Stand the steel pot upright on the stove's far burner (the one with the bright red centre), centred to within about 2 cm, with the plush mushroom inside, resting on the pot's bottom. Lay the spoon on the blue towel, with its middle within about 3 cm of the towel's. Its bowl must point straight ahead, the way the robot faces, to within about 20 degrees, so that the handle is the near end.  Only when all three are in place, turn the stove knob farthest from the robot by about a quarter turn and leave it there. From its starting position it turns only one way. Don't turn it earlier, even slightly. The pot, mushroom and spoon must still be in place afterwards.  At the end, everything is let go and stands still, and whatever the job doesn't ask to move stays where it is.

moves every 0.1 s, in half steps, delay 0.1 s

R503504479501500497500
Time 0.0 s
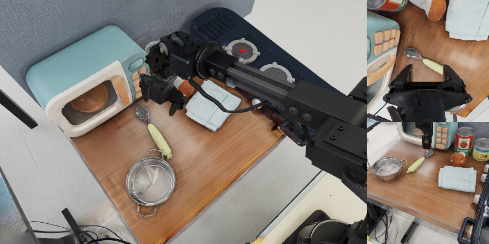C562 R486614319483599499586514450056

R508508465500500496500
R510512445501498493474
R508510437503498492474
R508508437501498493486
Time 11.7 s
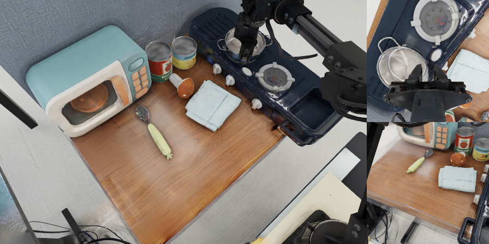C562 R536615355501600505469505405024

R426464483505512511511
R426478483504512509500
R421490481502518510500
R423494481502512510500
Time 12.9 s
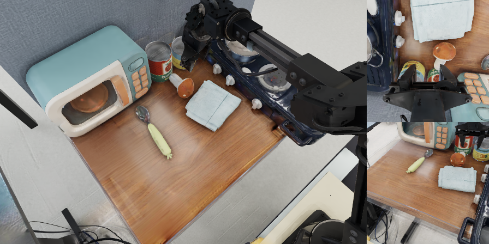C562 R504616349486598517433503426044

R475516489498504505500
R478512490499504503500
R478512490499504503500
R481512491
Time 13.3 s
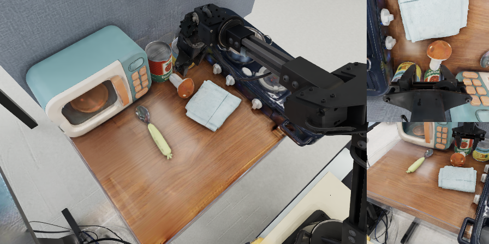C562 R501619348485597517429501429044

R481512493499502503500
R481512491500502504500
R483506492
R488504492
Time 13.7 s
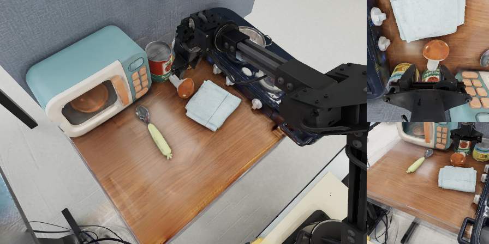C562 R500621347484597517428500431044

R489500494
R490500493
R490500493
R490500493
R492498497
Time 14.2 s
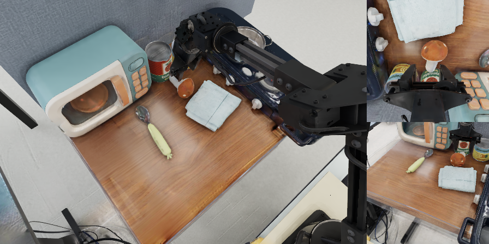C562 R499622347484597517428500431044

R496500500
R497498499
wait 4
R494518505
R483536510
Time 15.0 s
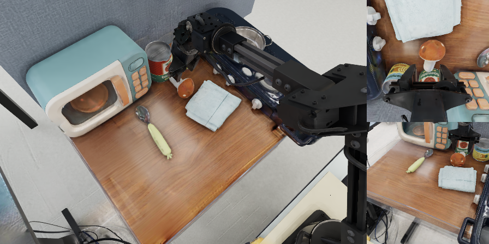C562 R498622346483597516428499431044

R484554508
R485556507
R490542507
R494532507
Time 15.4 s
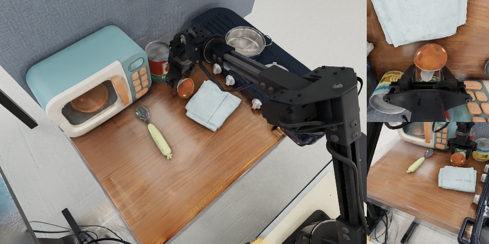C562 R496632347484598515428499430044

R498514505502502499494
R499502503503502501494
R499498503503498501488
R499500503502498499488
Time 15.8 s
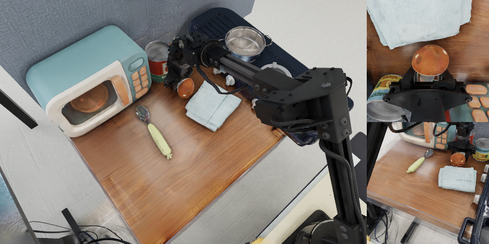C562 R495635348484597516427499431037

R499498503500500500488
R501498502500498500488
R501500502500498500488
R500498500500500500488
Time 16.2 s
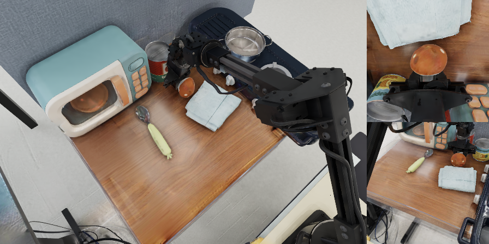C562 R495635348484597516427499431020

R500500500500500500490
R500500500500500500494
R500500500500500500494
R502482499500500500494
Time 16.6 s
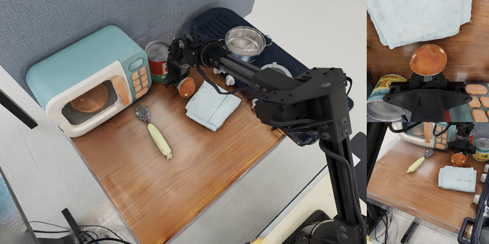C562 R495635348484597516427499431018

R503464497500500500504
R507444492
R510430489
R509432491
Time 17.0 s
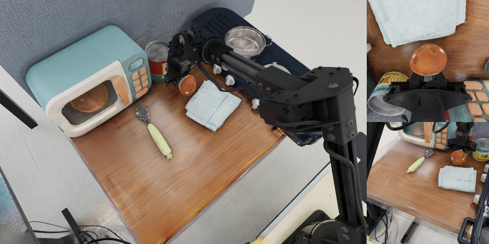C562 R496629347484598515427498431018

R508446494
R506472495
R505488497
R505498497
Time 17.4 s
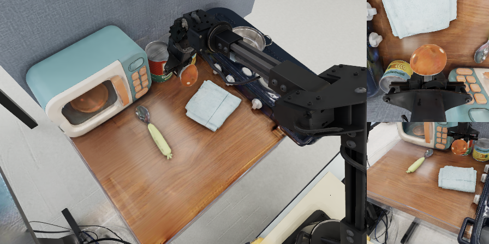C562 R496621347482597516428499431018

R504498498
R504498498
R504498498
R504498498
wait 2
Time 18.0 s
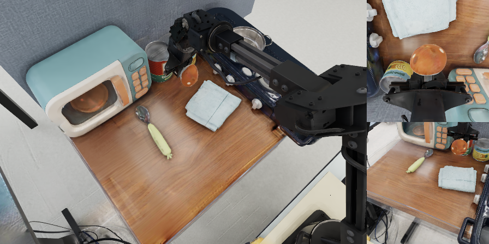C562 R496620346483597516428498431018

hold
R515486509
R531472519
R554450537
R573440548
R581448555503506503500
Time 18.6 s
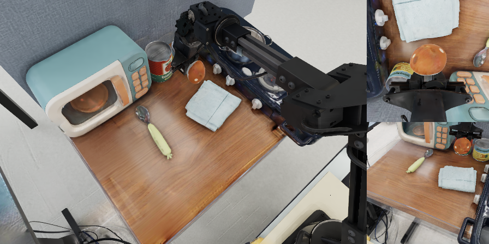C562 R502616347485598512430498429018

R575464553503506503500
R569476545
R567490544
R569502545
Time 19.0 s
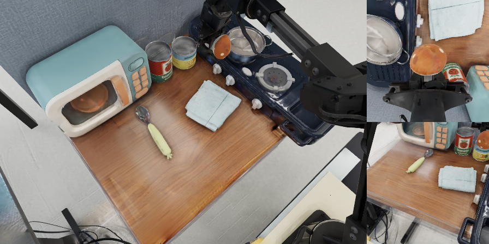C562 R515607356484598516429500429018

R571512544
R548512528
R548514528
R555516534
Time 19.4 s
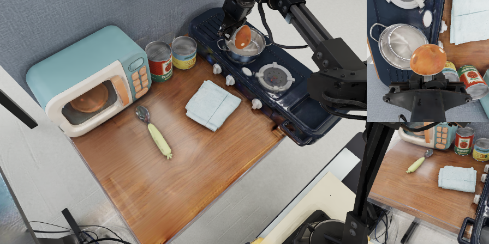C562 R526607363484597516428500430018

R561520536
R549536526
R530544517
R513540509
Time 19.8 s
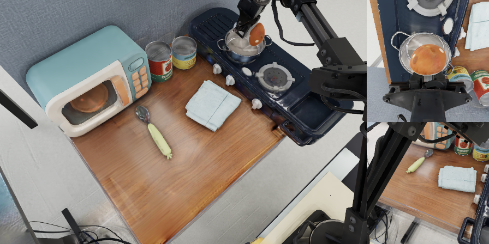C562 R535611368484598516428500431018

R505534506
R502534504
R502530504
R503526501
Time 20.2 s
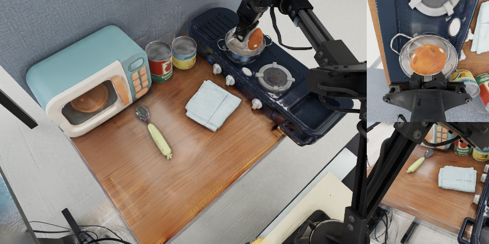C562 R535616369484597517428500430018

R503520503
R503518503
R503522503
R503524503
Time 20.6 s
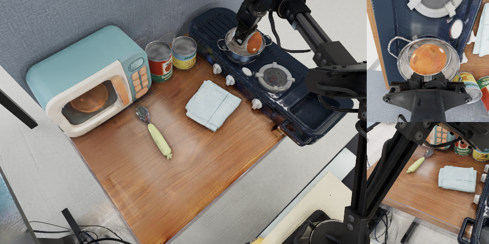C562 R535619369484597517428500430018

R502518504
R501512502501500502514
R502508504501500502514
R503506503501500502509
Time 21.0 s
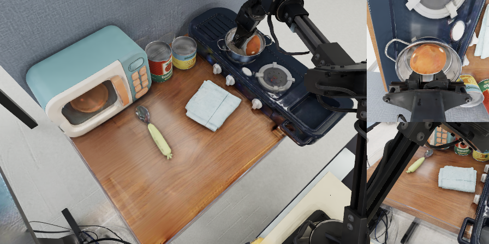C562 R535621369484597516428500430026

R502506504
R503506503
R503504503
R503504501
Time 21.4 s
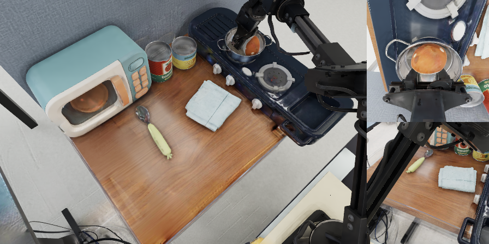C562 R536621370483597517428500430031

hold
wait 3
R500476500
R497452499
R490420492500502500500
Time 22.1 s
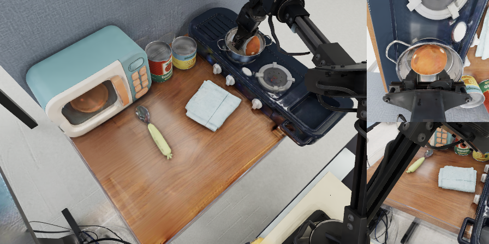C562 R536621369483597515429499430031

R483400486
R461398463501504497500
R441410444500506496500
R434434438499502494509
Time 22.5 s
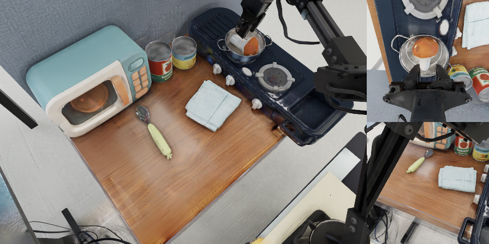C562 R534606365483598514424496435031

R432456439497498495509
R442466441497500495505
R465476463
R462482460500500496500
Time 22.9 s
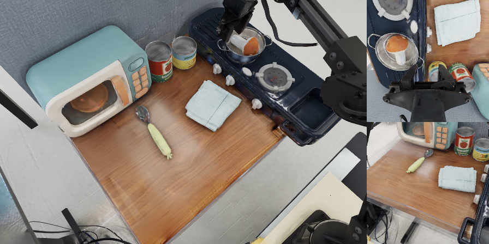C562 R523599354485598512423496436039

R455490450497504495500
R444488440497500495500
R458486462
R460488461500498496500
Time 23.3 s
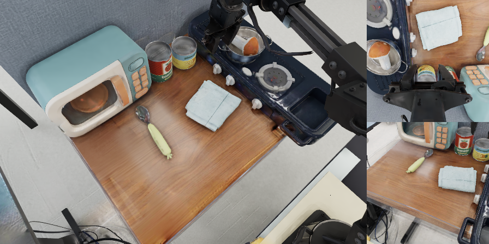C562 R516599345488599508422495438039

R455492450500504496500
R447492443500502496500
R457490460
R460492461503498497500
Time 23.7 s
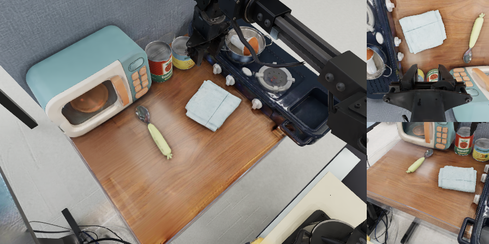C562 R508598337490599506420495440039

R456500452500502496500
R447500443497502495500
R461496458
R467512462500498496500
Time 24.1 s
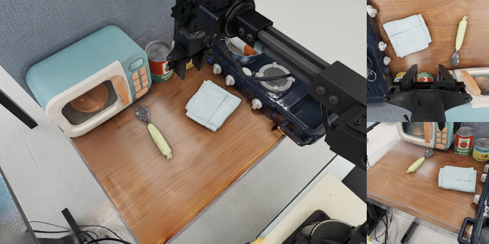C562 R500599329491600505418496442039

R466530459
R459536453500502496500
R459546455499500494500
R466556460499500494500
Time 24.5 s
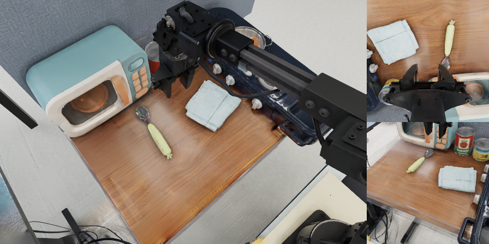C562 R495604323493600503416496445039

R473558464497502495500
R482540475497500495500
R484538479499500494500
R481540478
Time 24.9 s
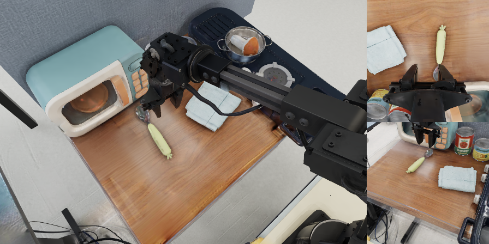C562 R489614317494600502415496447039

R484542474497500495500
R485536478
R486528484
R489524485
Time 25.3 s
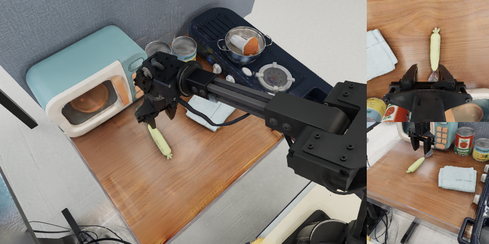C562 R487621313496600501415497448039

R491518486500500496500
R492516488
R492516488
R491512491
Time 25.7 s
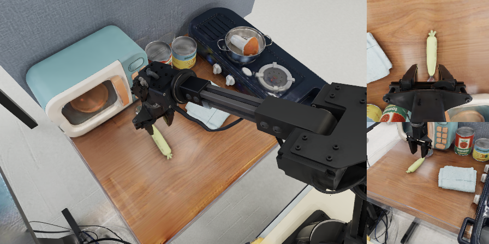C562 R485624312497600500414497449039

R493514490501500497500
R494510492
R495506494
R498502496
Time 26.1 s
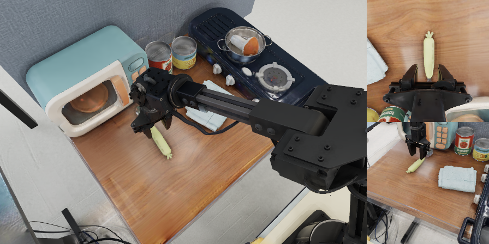C562 R484627311497600500414498449039

R498502496
R497498497
R498500496
hold
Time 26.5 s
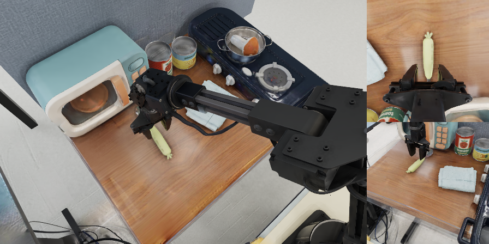C562 R484627310497600500414498449039

hold
hold
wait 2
R500514500500498500500
R499528498
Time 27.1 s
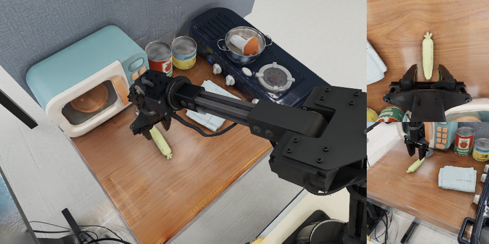C562 R484627310497600501414498449039

R502536495
R503538497
R501528497
R501522497
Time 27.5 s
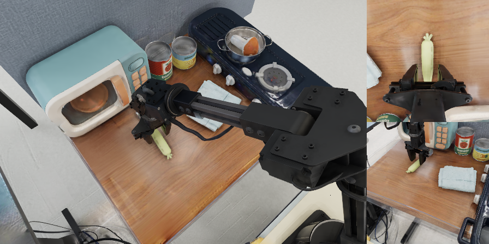C562 R484633310497600501414498449039

R502512499498498501494
R502506499497498499494
R500502500498500501488
R500500500498500501488
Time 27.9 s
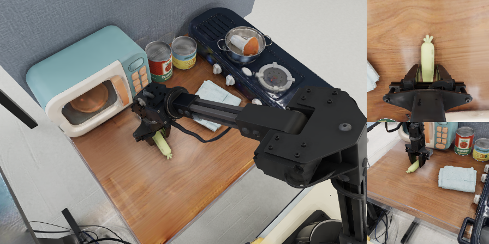C562 R484635310498600501414499449032

R500500500500500500488
R500500500500500500488
R500500500498500501488
R500500500498500501489
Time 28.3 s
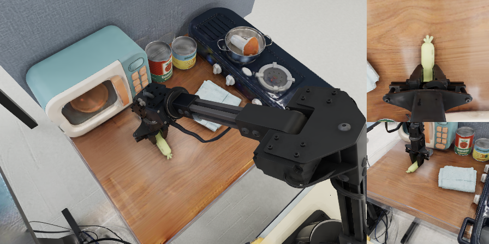C562 R484635310498600501414499449020

R501500502500500500494
R500500500500500500494
R500486500500500500494
R501470502500500500504
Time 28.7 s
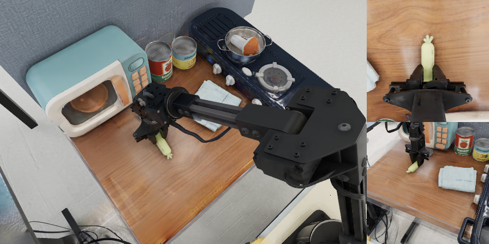C562 R484635310498600501414499448020

R503454501
R506446495
R503444497
R502452499
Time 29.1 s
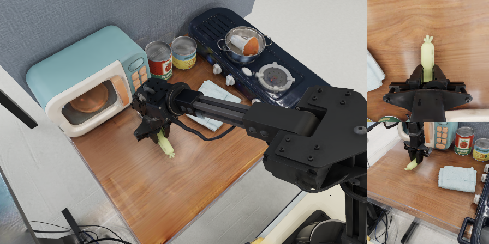C562 R486630309500600499415499448020

R501472497
R500486500
R498492501
R500494500
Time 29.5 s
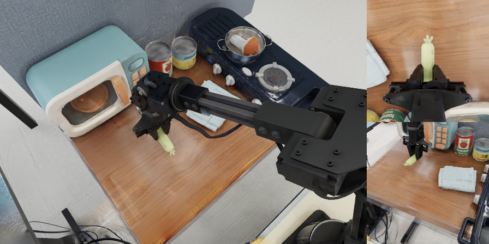C562 R486626308499600499415499448020

R499494498
R498492501
R500494500
R499496498
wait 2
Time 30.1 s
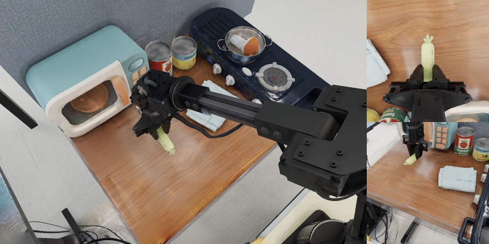C562 R486625308499600499415499448020

hold
R518500511500498500500
R539502522500496500500
R553500535501496502500
R568502542500498500500
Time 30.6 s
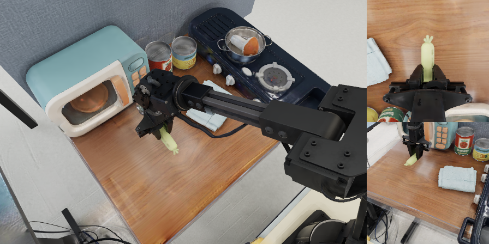C562 R487625308499600499417499444020

R566500542502500499500
R565502541501498502500
R568504543
R571504544503500501500
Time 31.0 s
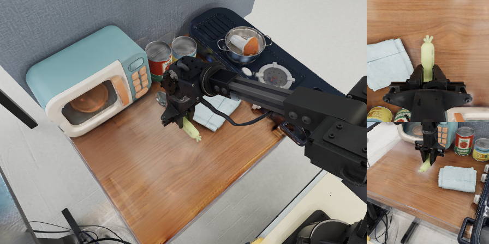C562 R499625315500600499420499440020

R569506541502498499500
R565506536
R556506531500500500500
R547504527
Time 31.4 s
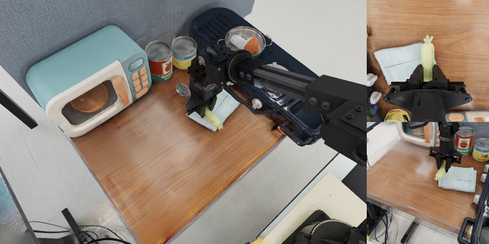C562 R512626323500600498422499437020

R535512519
R526518514501500502500
R523520511
R519520507
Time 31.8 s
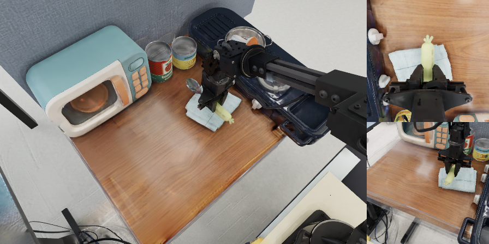C562 R517627326499600500423499436020

R516516506
R511516506
R508520503
R505524502
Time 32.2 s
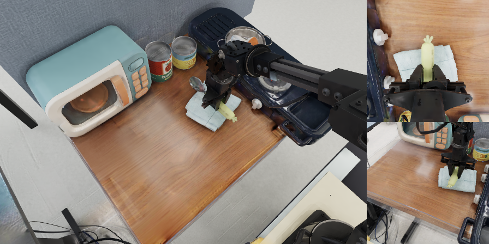C562 R519628328498600501423499436020

R504518500
R504512500500500500514
R503508501500500500513
R504508500500500500509
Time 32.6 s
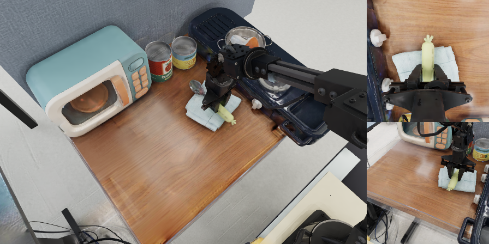C562 R519630328498600501423499436028

R504508500
R504506500
R503506501
R503504501
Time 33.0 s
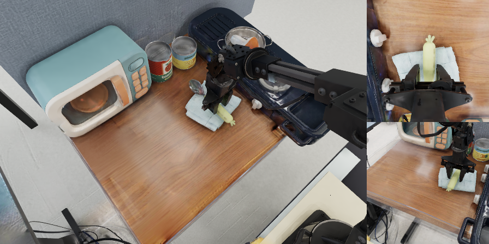C562 R519630328498600501423499436032

hold
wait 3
R499482503
R498464505
R496460511500486500500
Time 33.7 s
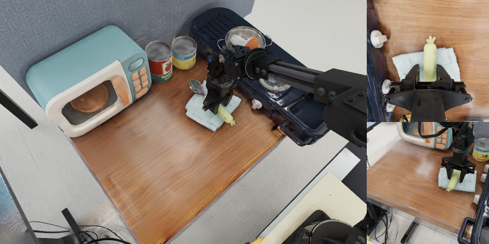C562 R520631327499600499423499436032

R497466517501474497500
R494466525504468498500
R496470524504464498500
R496476526504464498494
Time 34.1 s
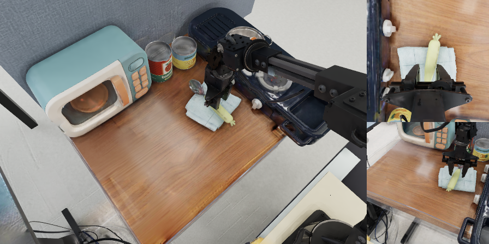C562 R519626329500600498437498422032

R495478527504464498494
R497478528503464497488
R499482527502464495488
R497486528501466497490
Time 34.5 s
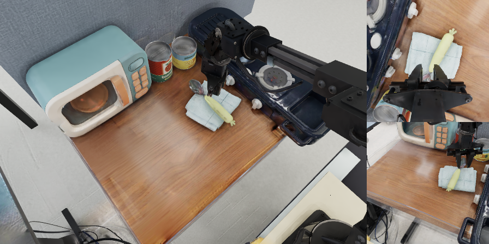C562 R518621334500600501458500409024

R497486528501466497495
R496488530500464496500
R497490532500464496500
R495496533502464495500
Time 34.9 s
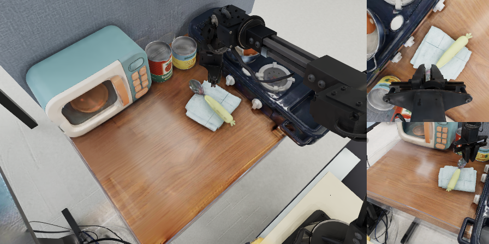C562 R516618340501600501487501401014

R497500532502466495500
R497502532500466496500
R498502534500466496500
R499506531500466496500
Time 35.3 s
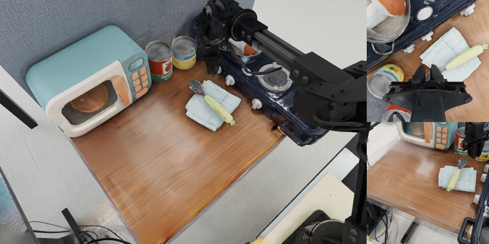C562 R515618346503600502514502401014

R500506529500464496500
R500508529499464494500
R501508530499466494500
R500510529499464494500
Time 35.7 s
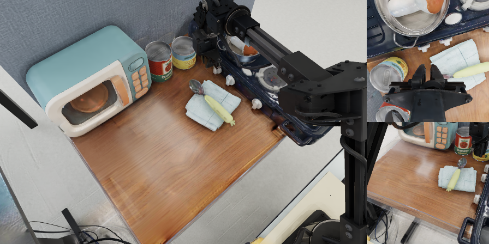C562 R514619352504600503541501409014

R503514525497464495500
R501518522498474496500
R501522517501484497500
R502516510501492497500
